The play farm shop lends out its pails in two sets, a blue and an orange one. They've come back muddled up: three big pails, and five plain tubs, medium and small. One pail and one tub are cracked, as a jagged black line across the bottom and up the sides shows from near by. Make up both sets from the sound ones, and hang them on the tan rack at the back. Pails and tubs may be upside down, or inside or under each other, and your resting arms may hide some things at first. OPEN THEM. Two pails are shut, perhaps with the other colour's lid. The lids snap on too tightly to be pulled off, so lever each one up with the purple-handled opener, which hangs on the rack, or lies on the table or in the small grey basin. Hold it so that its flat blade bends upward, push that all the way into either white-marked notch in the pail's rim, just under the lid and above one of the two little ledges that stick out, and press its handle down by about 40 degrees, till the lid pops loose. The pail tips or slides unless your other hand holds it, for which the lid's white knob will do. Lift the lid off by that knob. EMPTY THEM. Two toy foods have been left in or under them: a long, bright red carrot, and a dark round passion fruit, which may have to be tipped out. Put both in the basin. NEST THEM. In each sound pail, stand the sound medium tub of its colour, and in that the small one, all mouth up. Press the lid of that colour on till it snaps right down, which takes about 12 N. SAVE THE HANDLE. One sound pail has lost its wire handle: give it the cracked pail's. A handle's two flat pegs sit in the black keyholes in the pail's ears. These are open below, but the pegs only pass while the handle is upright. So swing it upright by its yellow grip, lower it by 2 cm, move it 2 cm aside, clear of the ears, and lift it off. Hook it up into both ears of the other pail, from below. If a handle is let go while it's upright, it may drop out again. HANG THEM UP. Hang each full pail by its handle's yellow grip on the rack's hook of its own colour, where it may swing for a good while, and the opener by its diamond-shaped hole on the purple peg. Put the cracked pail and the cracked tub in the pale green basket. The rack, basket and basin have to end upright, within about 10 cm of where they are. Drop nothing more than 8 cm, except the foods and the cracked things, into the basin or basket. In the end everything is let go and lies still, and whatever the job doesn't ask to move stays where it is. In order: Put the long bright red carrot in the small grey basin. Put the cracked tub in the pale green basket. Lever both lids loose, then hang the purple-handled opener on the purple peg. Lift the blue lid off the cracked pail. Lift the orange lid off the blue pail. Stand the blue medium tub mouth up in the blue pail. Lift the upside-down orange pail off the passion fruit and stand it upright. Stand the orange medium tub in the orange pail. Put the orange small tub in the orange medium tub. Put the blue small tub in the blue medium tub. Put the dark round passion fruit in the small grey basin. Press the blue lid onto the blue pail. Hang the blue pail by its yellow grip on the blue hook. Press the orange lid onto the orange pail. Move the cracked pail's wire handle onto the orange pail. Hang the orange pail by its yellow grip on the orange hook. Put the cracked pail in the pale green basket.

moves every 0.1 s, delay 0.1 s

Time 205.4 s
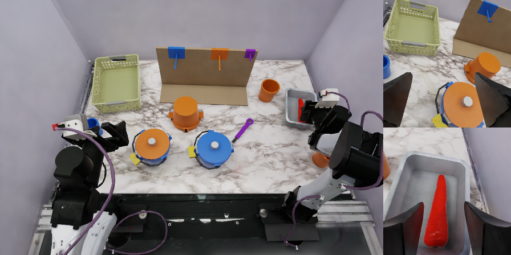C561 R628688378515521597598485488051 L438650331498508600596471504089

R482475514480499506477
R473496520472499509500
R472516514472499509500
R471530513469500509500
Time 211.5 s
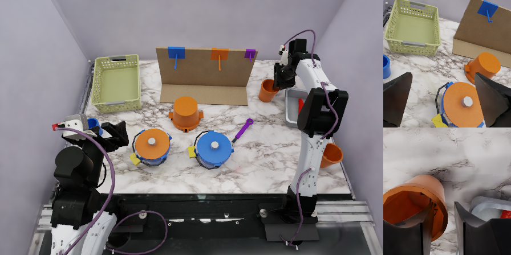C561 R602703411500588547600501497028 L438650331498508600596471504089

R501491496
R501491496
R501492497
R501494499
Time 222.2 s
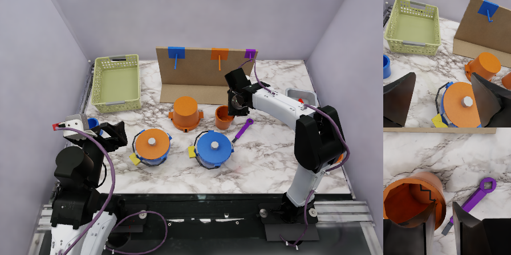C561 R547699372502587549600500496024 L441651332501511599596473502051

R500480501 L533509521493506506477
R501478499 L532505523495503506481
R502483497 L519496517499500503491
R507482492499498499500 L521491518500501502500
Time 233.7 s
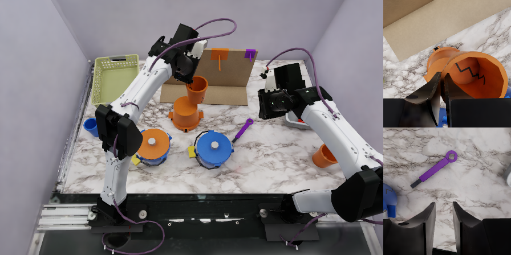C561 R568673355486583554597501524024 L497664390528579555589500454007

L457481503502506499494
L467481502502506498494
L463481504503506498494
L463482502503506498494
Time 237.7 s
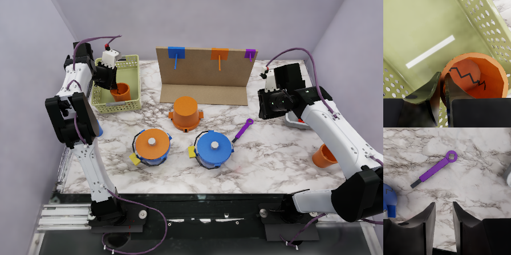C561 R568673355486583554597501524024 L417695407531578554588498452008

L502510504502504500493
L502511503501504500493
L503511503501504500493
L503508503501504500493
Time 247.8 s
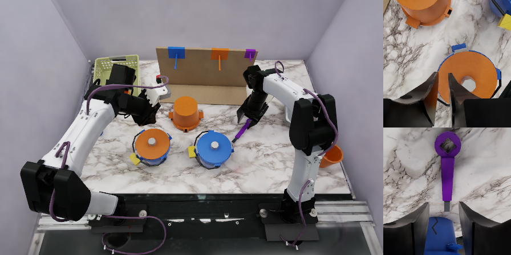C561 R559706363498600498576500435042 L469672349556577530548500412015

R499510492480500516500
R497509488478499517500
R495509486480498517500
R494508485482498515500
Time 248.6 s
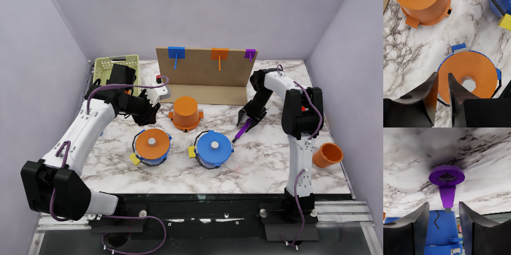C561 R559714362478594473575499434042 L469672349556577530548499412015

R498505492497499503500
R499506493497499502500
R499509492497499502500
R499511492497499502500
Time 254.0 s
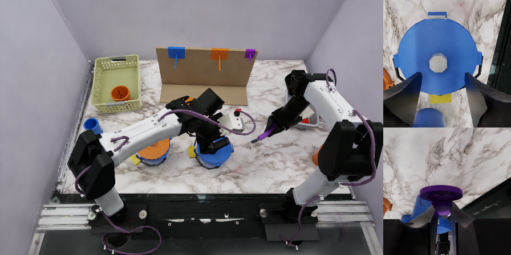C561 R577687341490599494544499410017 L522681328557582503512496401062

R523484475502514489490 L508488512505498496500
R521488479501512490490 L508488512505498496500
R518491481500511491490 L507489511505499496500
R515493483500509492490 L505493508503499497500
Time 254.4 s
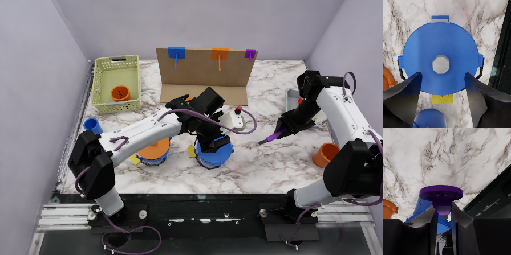C561 R583680335497600499533500406017 L523679329559580506512498401062

R514495485500508493490 L502497505
R512497487500506494490 L500499503
R512498488501506494490
R511498488501506494490
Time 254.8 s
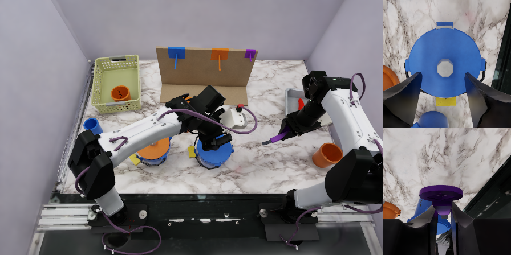C561 R585678333499600500529500404018 L524678330560579507512500401062

R511497488501507493490
R511497489501507494490
R509499491500505494490
R508501493500504495490
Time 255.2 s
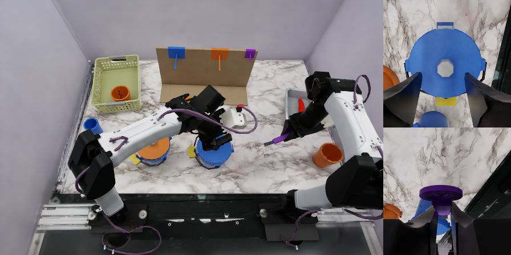C561 R586677331501600501525500403018 L524678330560579507512499401062

R507502494500503495490
R506502495500503496490
R506502495500503496490
R506502495500503496490
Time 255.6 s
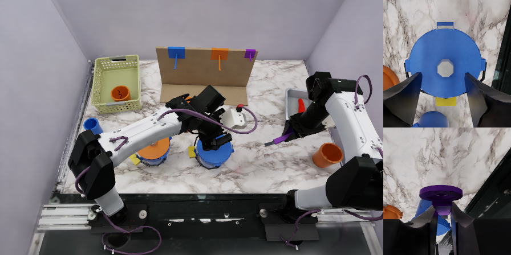C561 R587677331502600500525500403018 L524678330560579507512499401062

R505502496500502496490
R504501497501502497490
R503501500
hold
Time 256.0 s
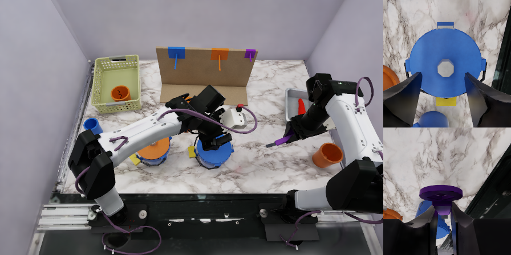C561 R588677329505600500522499403018 L524678331560579507513499401062

R500501502
R500501502
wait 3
L501508498500500501494
L502515497500501501494
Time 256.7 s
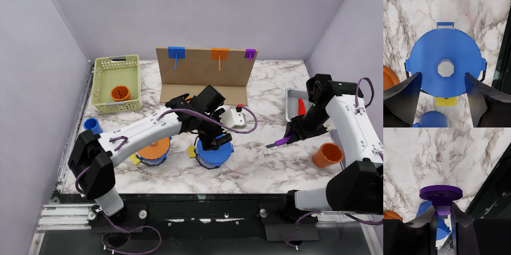C561 R588677329506600500522499402018 L524678331560579507513499401061

L502515497500500501494
L501520498
L499523496
L499525496
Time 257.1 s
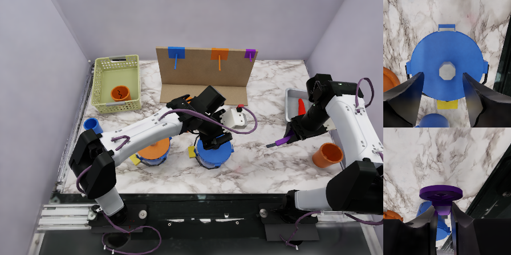C561 R588677329506600501522499402018 L525680331561579508513500401056

L499524495
L499521496
L499518495
L499518495
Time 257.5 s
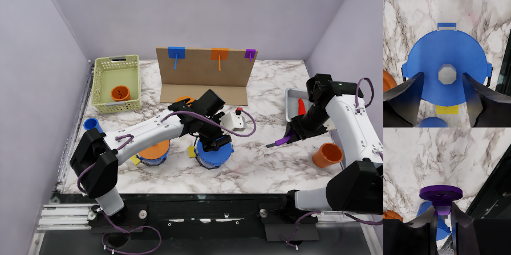C561 R588677329506600501522499402018 L525684331561579508513500401056

L499519495
L498518495
L498516494
L498513494
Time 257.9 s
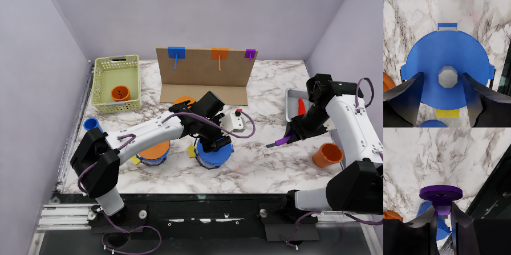C561 R588677329506600501522499402018 L525686331561579508513500401056

L498512494
L498512494
L497512494
L497510494
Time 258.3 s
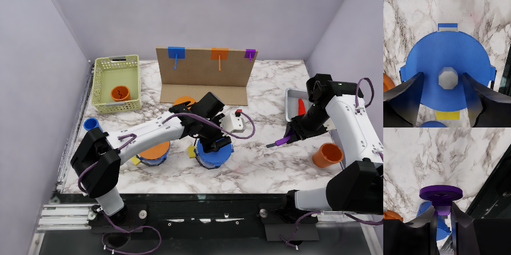C561 R588677329506600501522499402018 L525687331561579508513500401056

L499506496
L500502499
hold
hold
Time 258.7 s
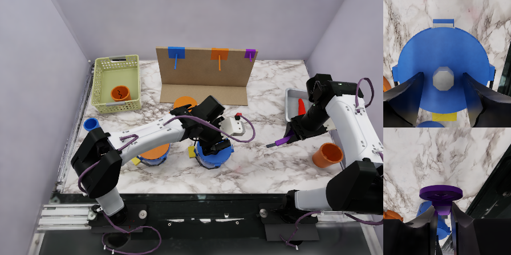C561 R588677329506600501522499402018 L525689330560580508513500401056

hold
hold
L499500500500501500460
L499500500500501500460
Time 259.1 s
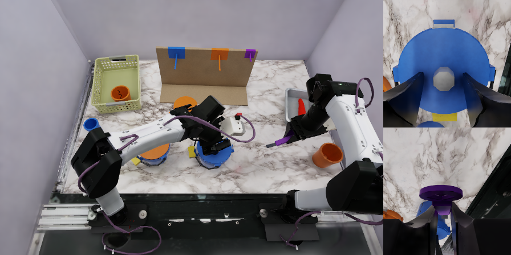C561 R588677329506600501522499402018 L525689330560580508513500401046

L499500500500501500460
L499500500500501500475
L499500500500501500475
L499500500500501500475
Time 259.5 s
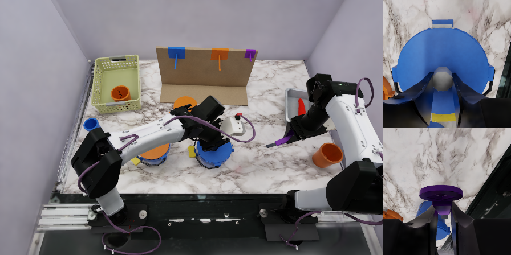C561 R588677329506600501522499402018 L525689330560580507513500401026

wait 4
L500497499
L500494499
L500489499
L500484499
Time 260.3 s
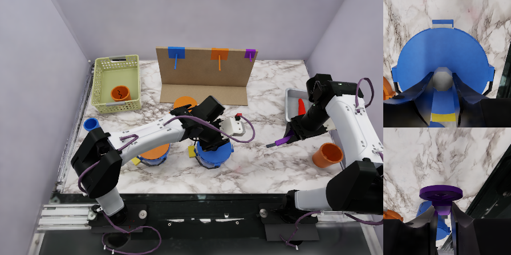C561 R588677329506600501522499402018 L525689330560580507512500401026

L500479499
L501474500
L502469501
L505464504502499497490
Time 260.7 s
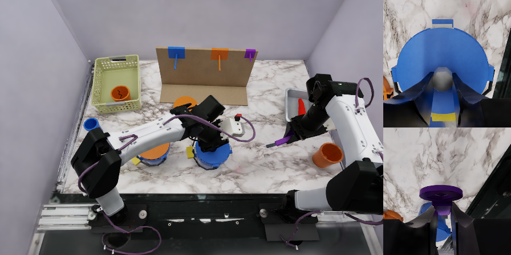C561 R588677329506600500522499402018 L523688328557582505512498401026

L512463502503498495490
L516463500503498495490
L527469492503495495490
L538474483503492495490
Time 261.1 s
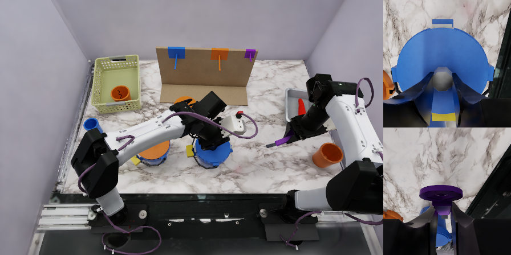C561 R588677329506600500522499402018 L524683328556582505512498401026

L537479484503492495490
L539483484502490495490
L539482492503488494490
L536478498505488492490
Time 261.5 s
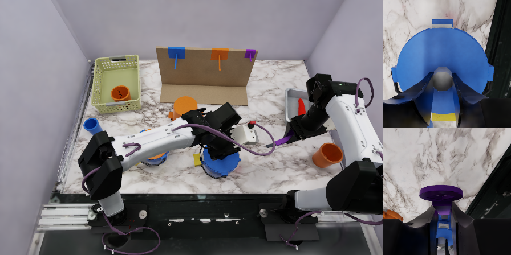C561 R588677329506600500522499402018 L531685319553585505514497401026

L530480503505490491490
L523483506505492491490
L518488510505493491490
L516493510504494492490
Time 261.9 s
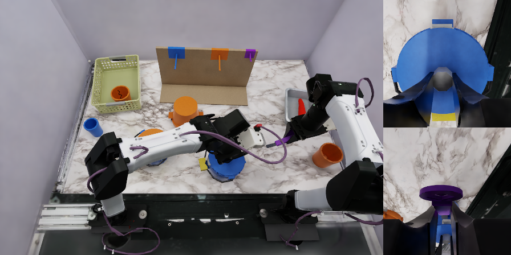C561 R588677329506600500522499402018 L535685317554584509519499402026

L515498508503495492490
L513500506503496493490
L513497506503496493490
L513494506503496493490
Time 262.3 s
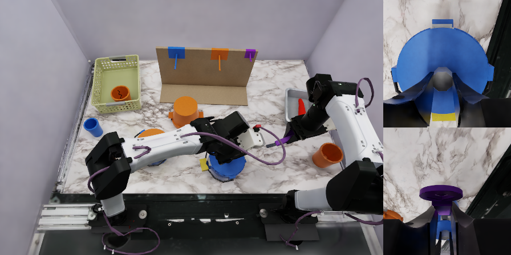C561 R588677329506600500522499402018 L536688318554583510520499402026

L513495506503496494490
L511497505503496494490
L510499505502496495490
L509500504502496496490
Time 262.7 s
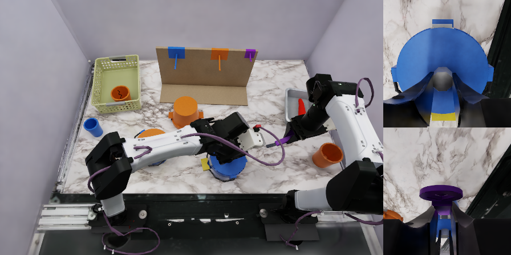C561 R588677329506600500522499402018 L537689318557582511520499402026

L507501503502497497490
L506500503501497497490
L506500503501497498490
L505500502501497498490
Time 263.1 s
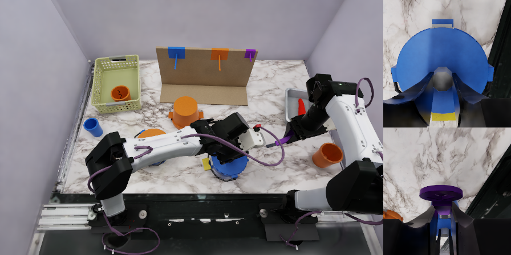C561 R588677329506600500522499402018 L538689319558581512520500402026

L505500502501497498490
L505500502501497498490
L505500502501497498490
L504500502
L503500501
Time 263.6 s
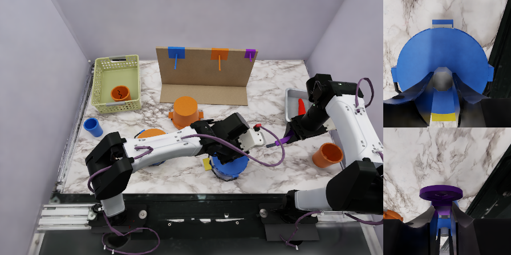C561 R588677329506600500522499402018 L539689319558580513522500402026

L502500501
hold
hold
hold
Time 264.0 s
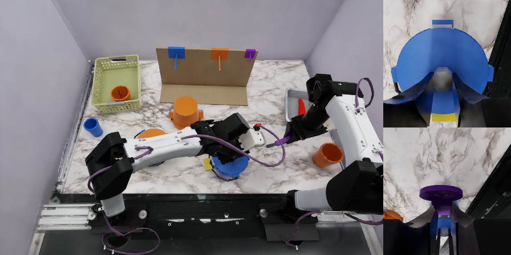C561 R588677329506600500522499402018 L539689319559580514523500403026

R489504497500500501490
R480507494499500502490
R479507494
R477505496
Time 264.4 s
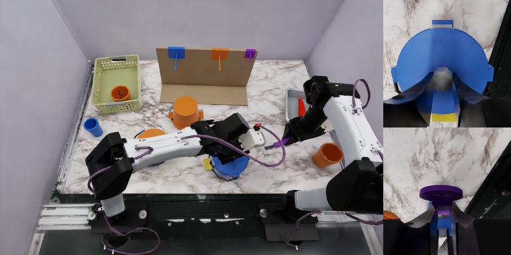C561 R585680327505600497524496403018 L539689319559580514523500403026

R480503498503503502490
R481503498504503502490
R483502498504503502490
R486500500504503501490
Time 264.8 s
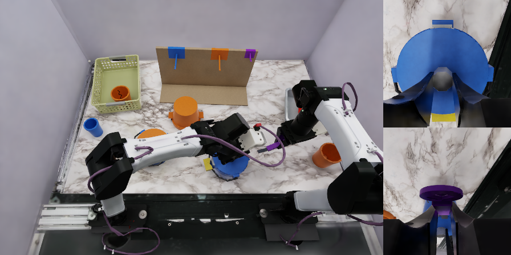C561 R580682326504600497523496403018 L539689319559580514523500403026

R488500501504502501490
R489500501503502501490
R490501500503502501490
R490501500503502501490
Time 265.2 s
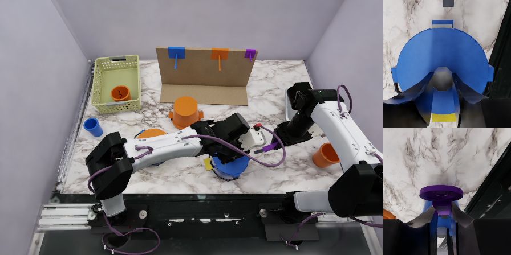C561 R578683326503600497522496403018 L539689319559580514523500403026

R491500500503502501490
R492499501503501501490
R493498501503501500490
R494497501503501500490
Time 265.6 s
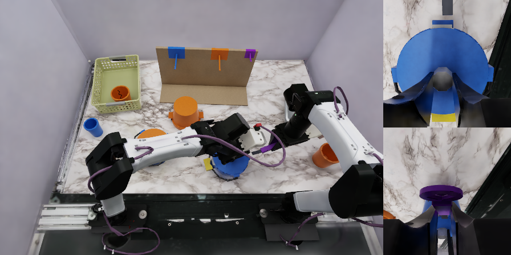C561 R576685326503600497522497403018 L539689319559580514523500403026

R495497501503501500490
R497497501503501500490
R498496500503501500490
R498496500
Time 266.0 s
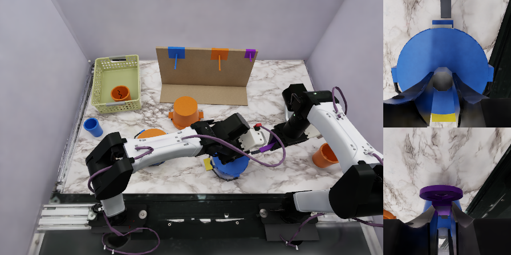C561 R575685326503600498522497402018 L539689319559580514523500403026

R498496500
R499498500
hold
hold
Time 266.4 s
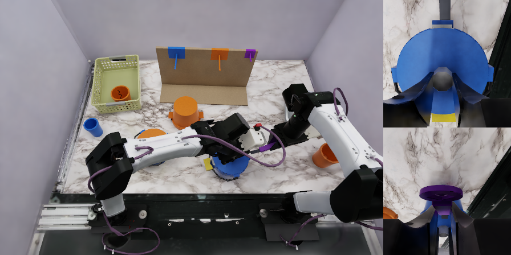C561 R575684326503600500521499402018 L539689319559580514523500403026

hold
R499501501
R498501501
R497502501
R496503502
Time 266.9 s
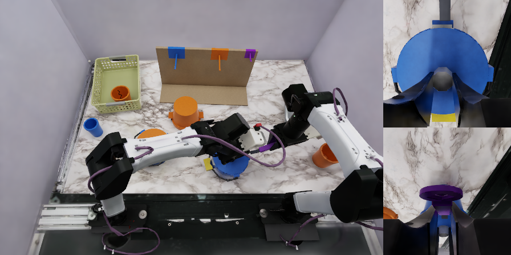C561 R574684326503600500521499402018 L539689319559580514523500403026

R497503502
R497503502
R499503502
R500503501
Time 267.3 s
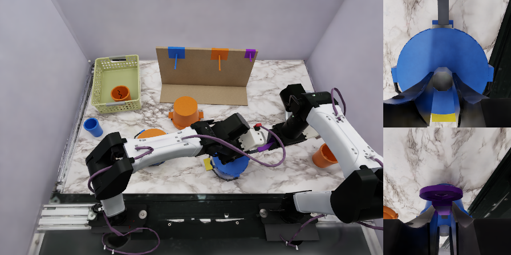C561 R573684326503600501521500402018 L539689319559580514523500403026

R500504501
R500505501
R500507501
R500508500
